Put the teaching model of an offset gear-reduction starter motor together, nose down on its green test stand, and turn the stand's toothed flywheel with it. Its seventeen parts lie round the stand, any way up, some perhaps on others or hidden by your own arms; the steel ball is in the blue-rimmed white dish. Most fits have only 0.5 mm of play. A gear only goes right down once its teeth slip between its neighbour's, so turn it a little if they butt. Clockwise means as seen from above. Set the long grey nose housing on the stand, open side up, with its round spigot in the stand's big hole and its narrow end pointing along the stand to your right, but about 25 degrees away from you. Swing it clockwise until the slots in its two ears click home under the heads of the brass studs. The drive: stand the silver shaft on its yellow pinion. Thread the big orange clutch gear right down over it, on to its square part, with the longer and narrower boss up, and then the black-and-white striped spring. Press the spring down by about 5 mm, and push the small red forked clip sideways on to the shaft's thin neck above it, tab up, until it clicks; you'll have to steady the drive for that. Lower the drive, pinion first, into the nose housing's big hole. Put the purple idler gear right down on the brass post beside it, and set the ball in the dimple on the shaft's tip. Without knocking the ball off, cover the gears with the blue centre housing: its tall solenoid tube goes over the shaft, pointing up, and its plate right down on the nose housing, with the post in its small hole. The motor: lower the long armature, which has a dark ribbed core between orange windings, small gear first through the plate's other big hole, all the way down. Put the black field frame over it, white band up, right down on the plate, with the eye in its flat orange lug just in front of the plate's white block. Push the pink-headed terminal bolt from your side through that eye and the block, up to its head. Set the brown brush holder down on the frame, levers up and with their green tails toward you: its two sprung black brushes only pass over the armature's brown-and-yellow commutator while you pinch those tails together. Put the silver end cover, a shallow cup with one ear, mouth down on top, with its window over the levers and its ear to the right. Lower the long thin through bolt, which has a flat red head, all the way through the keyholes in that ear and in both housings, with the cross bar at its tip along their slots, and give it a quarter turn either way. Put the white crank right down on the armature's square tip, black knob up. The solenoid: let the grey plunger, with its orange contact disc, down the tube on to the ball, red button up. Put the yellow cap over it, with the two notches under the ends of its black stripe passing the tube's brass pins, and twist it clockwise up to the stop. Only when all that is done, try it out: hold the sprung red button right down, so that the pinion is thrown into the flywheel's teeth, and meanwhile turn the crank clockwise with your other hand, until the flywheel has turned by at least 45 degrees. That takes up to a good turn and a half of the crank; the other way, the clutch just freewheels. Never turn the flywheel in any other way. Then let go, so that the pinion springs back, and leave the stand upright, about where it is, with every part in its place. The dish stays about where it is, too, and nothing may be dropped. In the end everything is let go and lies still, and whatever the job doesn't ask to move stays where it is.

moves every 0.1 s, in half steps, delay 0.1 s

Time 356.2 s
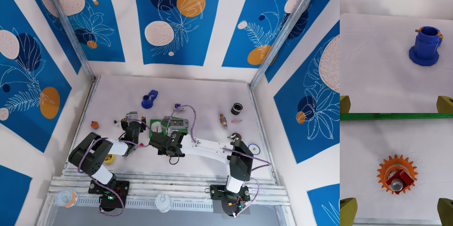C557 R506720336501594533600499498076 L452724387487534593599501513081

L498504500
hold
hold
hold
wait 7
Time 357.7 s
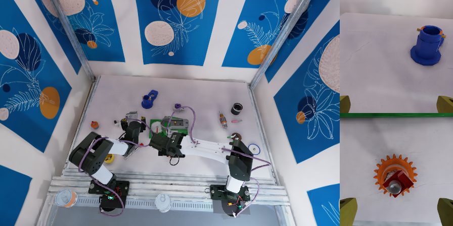C557 R507724335503594533600497500076 L452724387486534593599501514081

R493538524
R495532524
R495526520
R497524516
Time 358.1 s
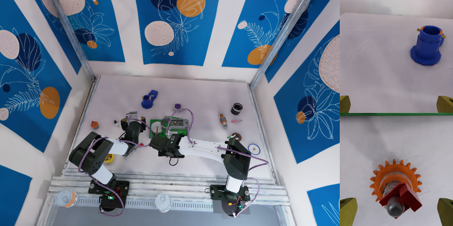C557 R507729337502594533600498499076 L452724387486534593599501514081

R499522516
R499524516
R501524516
R501522516
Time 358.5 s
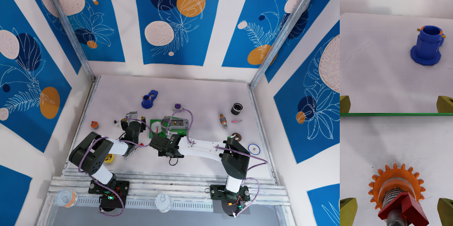C557 R507731338502594533600498499076 L452724387486534593599501514081

R501516512
R501512512
R500510510
R502510508
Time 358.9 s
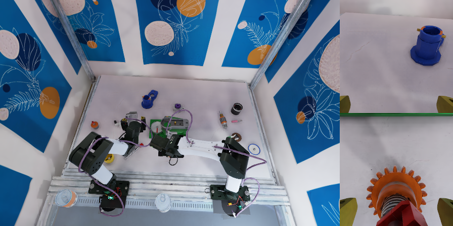C557 R506732339502594534600498499076 L452724387486534593599501514081

R504510508
R504510508
R502508506
R500504502
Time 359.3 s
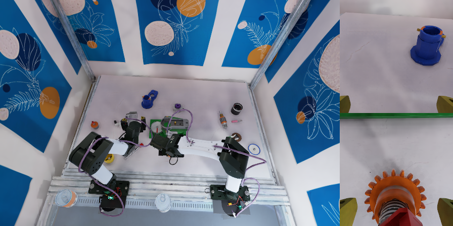C557 R507733340502594533600498498076 L452724387486534593599501514081

hold
hold
hold
hold
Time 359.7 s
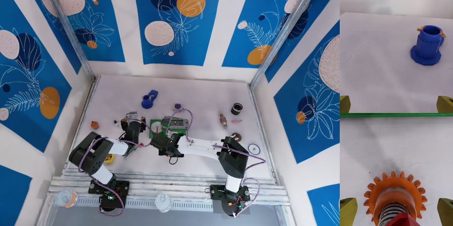C557 R507734340502595532600498499076 L452724387486534593599501514081

R500498500502500500460
R500498500502500500460
R500498500502500500463
R500498500502500500484
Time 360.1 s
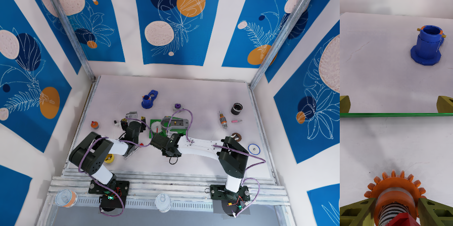C557 R507734340502595532600498499035 L452724387486534593599501514081

R500500500502500500486
R500498500502500500487
R500500500500500500487
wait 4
R512478497500500494490
R522456493498500490490
R514424505498496492490
R507392518498490494490
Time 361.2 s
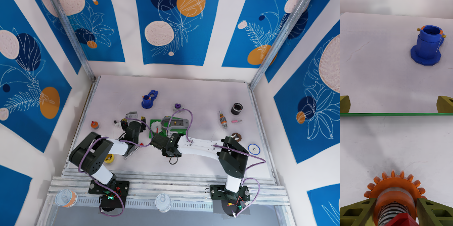C557 R508732339505595531600495499035 L452724387486534593599501514081

R492370544502484502490
R495370560502480502490
R501378568500478500490
R503388570498476496490
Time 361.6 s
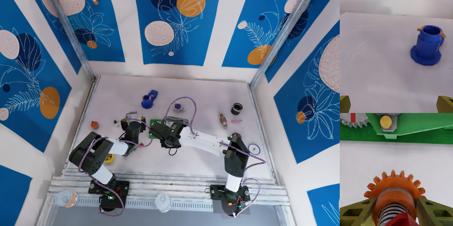C557 R505716348500594534600499504035 L452724387486534593599501514081

R501400570494474494490
R503410568492474492490
R501438568492474494490
R499462564492476494490
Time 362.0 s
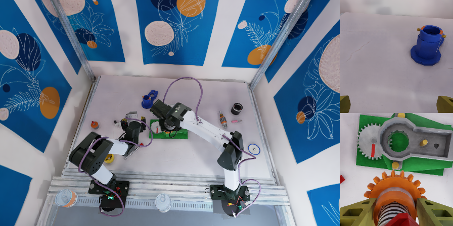C557 R502699364495593536599500514035 L452724387486534593599501514081

R495482558492478496490
R492488544494480496490
R493498532494484498490
R497502522496488500490
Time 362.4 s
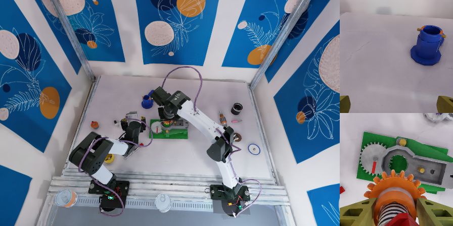C557 R501699374495594534598498521035 L452724387486534593599501514081

R497506520496492502490
R495504520498494504490
R495502520498494504490
R493498518500496506490
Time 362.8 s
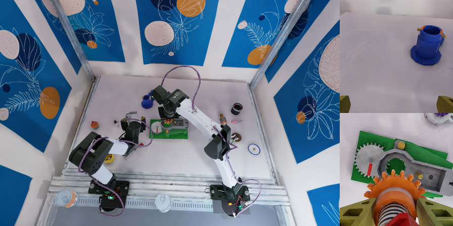C557 R502702376496595531597496524035 L452724387486534593599501514081

R489494521500496508490
R487492521502496508490
R487494525502496510490
R489492521502498508490
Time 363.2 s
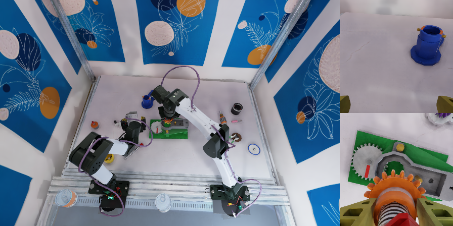C557 R502704378497595530597495525035 L452724387486534593599501514081

R487486519504498510490
R485484515504498510490
R487482513504498510490
R487482513504498510490
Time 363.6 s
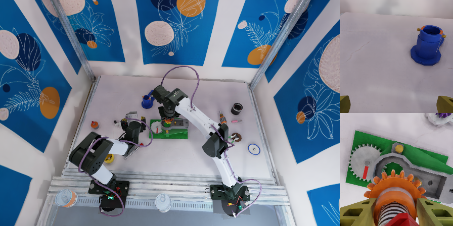C557 R502705379497596530596495526035 L452724387486534593599501514081

R487482513504500510490
R488484511504500510490
R490488508502500508490
R494494504
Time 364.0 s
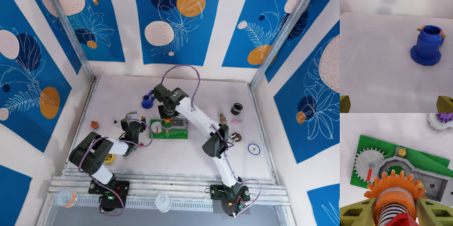C557 R501703380494595531597498526035 L452724387486534593599501514081

R496496502
hold
hold
hold
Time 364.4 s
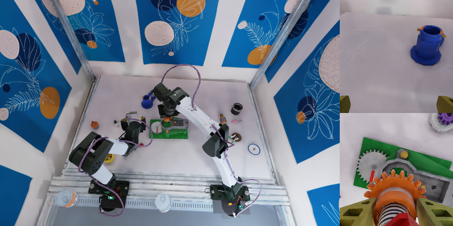C557 R500703380492595531597499526035 L452724387486534593599501514081

hold
R502518502
R504536502498502500490
R506536500
R508524498
R502506502504502506490
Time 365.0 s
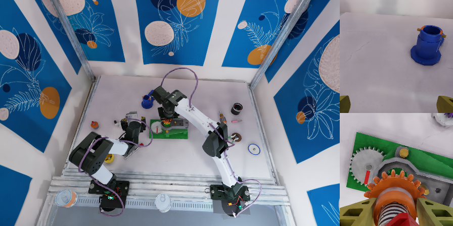C557 R500710380495596528597497526035 L452724387486534593599501514081

R504496500504502506490
R504488498506502506490
R504482498506502506490
R508486494506502506490
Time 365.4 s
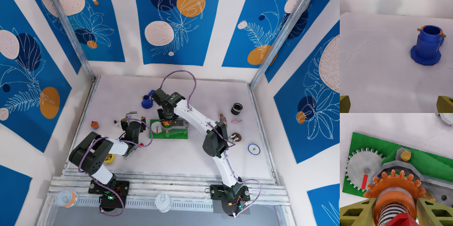C557 R500716381495596528597498526035 L452724387486534593599501514081

R508478494506502506490
R508476494506502506490
R506476496506502506490
R508480494506502506490
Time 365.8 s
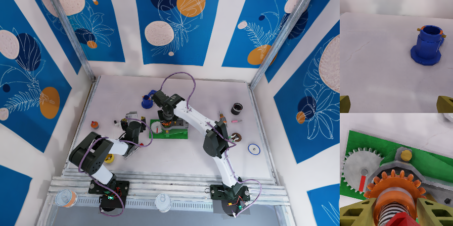C557 R500718381495596528597497526035 L452724387486534593599501514081

R506480494506502506490
R506472494506502506490
R506464496506502506490
R508462494506502506490
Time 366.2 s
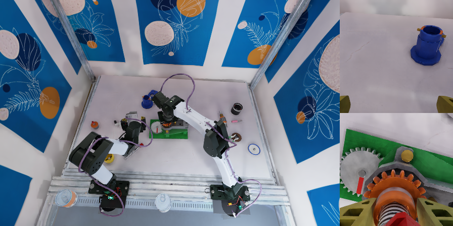C557 R500721381495596528597497526035 L452724387486534593599501514081

R508462494506502506490
R508462494506502506490
R506466496504502506490
R504478498
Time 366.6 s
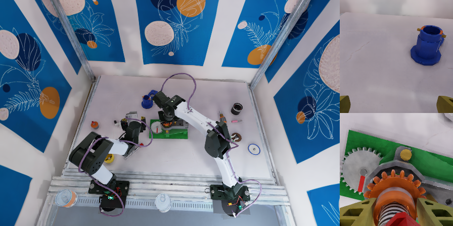C557 R501718381494595529597499526035 L452724387486534593599501514081

R502496498
R502508498
R502508498
R502508498
R502508498
R502508498
R502508498
R502508498
R502508498
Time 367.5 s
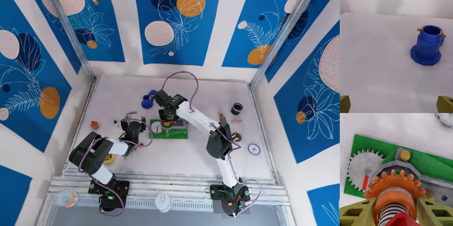C557 R501715381492595531597500525035 L452724387486534593599501514081

R502508498
R502508498
R502508498
R502508498
R502508498
R502506498
R502506498
R502506498
R502506498
R502516500500500496490
R502526500
R500534500
R496534506
R498542502
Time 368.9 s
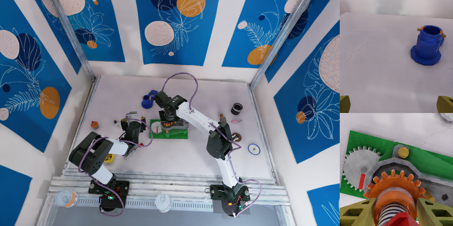C557 R501717380493595530597499525035 L452724387486534593599501514081

R496548502
R496554502496500496490
R496554500494498496490
R496560498492498496490
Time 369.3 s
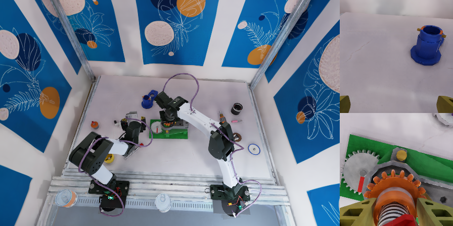C557 R502717381492594533597499524035 L452724387486534593599501514081

R494566498492498496490
R494572496492498496490
R494574492490498496490
R491574488488496495490
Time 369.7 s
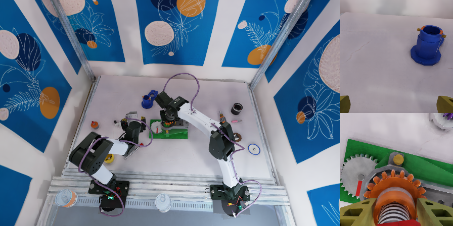C557 R502717382492593536597499523035 L452724387486534593599501514081

R491574486486496495490
R491574486486496495490
R491574486486496495490
R491574486486496495490
R491574486486496495490
R491574486486496495490
R491574486486496495490
R489560484486496495490
R487546481484494495490
R487532481484494497490
R487518483486494497490
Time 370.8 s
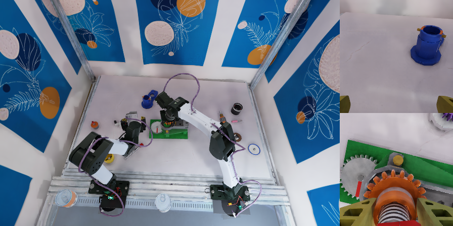C557 R502717382493593536597499523035 L452724387486534593599501514081

R485502483488496499490
R485488485490496498490
R487490489492496500490
R488494495
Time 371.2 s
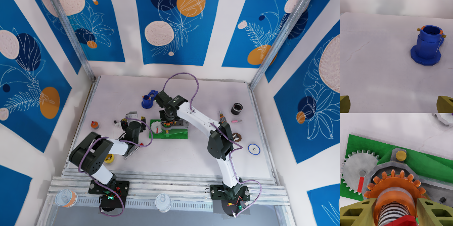C557 R502717381493595531597499524035 L452724387486534593599501514081

R488494497
R486494497
R486494497
R486494499
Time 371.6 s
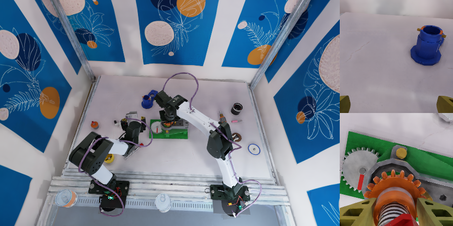C557 R502717380493595530597499524035 L452724387486534593599501514081

R486494499
R486494499
R488494501
R492494502
R494494502
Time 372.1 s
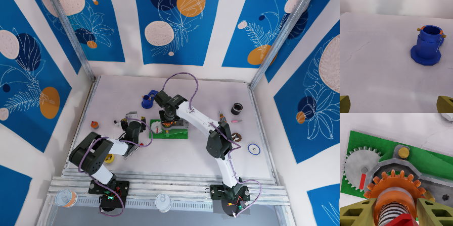C557 R501717380492595529597500525035 L452724387486534593599501514081

R496494502
R498494502
hold
hold
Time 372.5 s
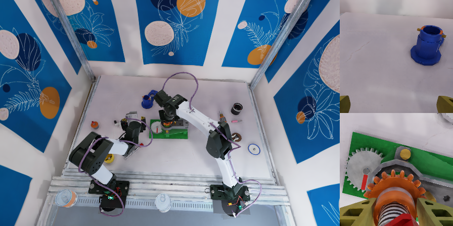C557 R501716380492595529597501525035 L452724387486534593599501514081

R498508500
R498518500504500498490
R500528500
R502538500
R502532500
R502528500
R502524500
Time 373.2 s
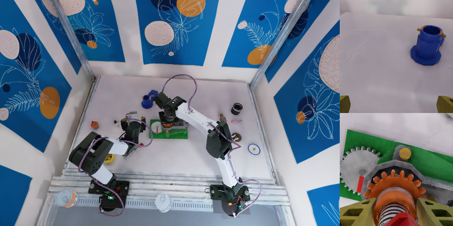C557 R501721380493596529597500525035 L452724387486534593599501514081

R502524500
R502522500
R502522500
R504522498
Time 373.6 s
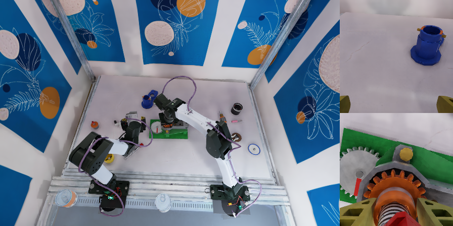C557 R501724381493595529597500525035 L452724387486534593599501514081

R504518498
R504512498
R504506498
R504506498
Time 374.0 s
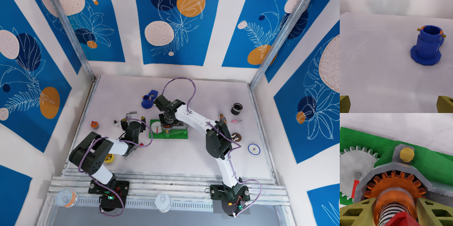C557 R501726381493595529597500525035 L452724387486534593599501514081

R504506498
R504506498
R504506498
R504506498
R504506498
R504506498
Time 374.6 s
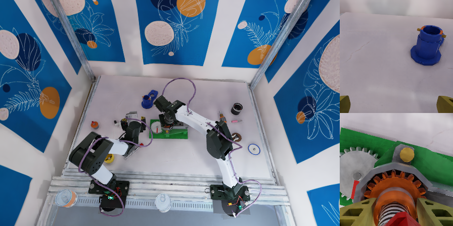C557 R501726381492595531597500525035 L452724387486534593599501514081

R504506498
R504506498
R502502500
R500500500500500500490
R500500500500500500514
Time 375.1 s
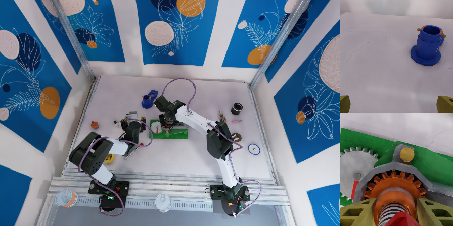C557 R501726380492595531597500525035 L452724387486534593599501514081

R500500500500500500511
R500500500500500500508
R498494502
R498494502
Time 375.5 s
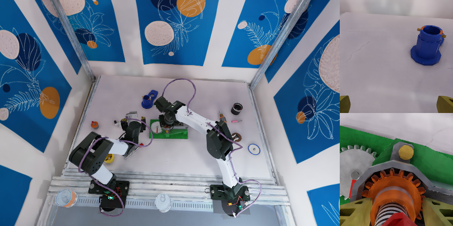C557 R501726380493595531597499525046 L452724387486534593599501514081

R498494502
R498494502
R498496502
R498494502
R498496502
R498496502
R498496502
R498496502
R498496502
R498496502
R498496502
R498496502
R498496502
R498496502
R498496502
R498496502
R498496502
R498496502
R498496500
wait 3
R508484490498500496500
R515472481494500494500
R518448489496500494500
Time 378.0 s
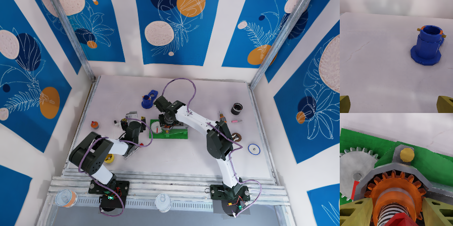C557 R500724381491594532597501525046 L452724387486534593599501514081

R520434495498500492500
R517428531504500496515
R517436561508502496515
R522476577510502494508
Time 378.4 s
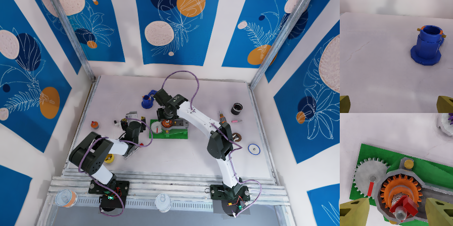C557 R498710384487592537597504525056 L452724387486534593599501514081

R532524587506504490500
R536554582503502488500
R525552567502500490500
R527550569508500494509
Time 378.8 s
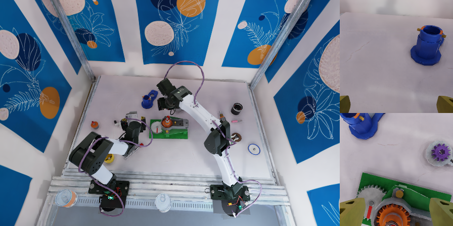C557 R500705397486589544597504523060 L452724387486534593599501514081

R531550575512500499509
R538558580514500501505
R553574564508502498500
R552564546506502498500
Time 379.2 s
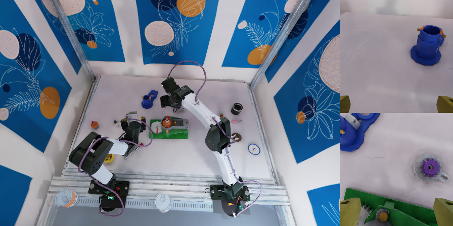C557 R507713408488587548598502521069 L452724387486534593599501514081

R543550530504500498500
R527518519
R523504517506498502507
R525504513504498502506
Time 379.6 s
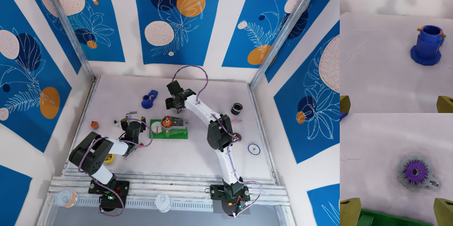C557 R512722411490587548598500520072 L452724387486534593599501514081

R529510511
R530514507
R524514505500500500500
R520510503
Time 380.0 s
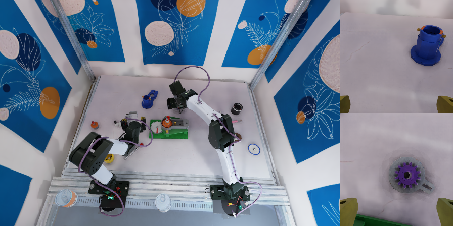C557 R515724412491587548598499520075 L452724387486534593599501514081

R518506505
R520510503
R522510503
R518504503
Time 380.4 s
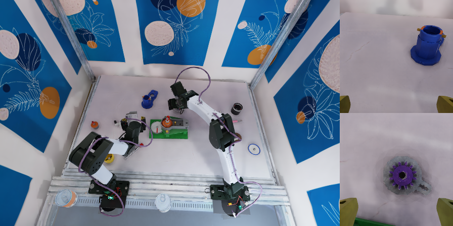C557 R517726413492587548598498519075 L452724387486534593599501514081

R512498501
R508494500
R508496498
R508496498
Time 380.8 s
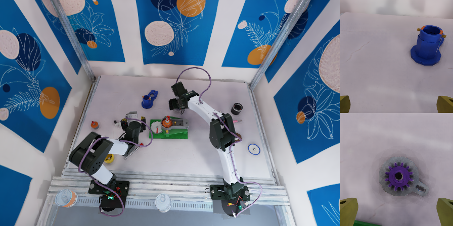C557 R518727413492587548598498519075 L452724387486534593599501514081

R508496500
R504498502
hold
R500504498
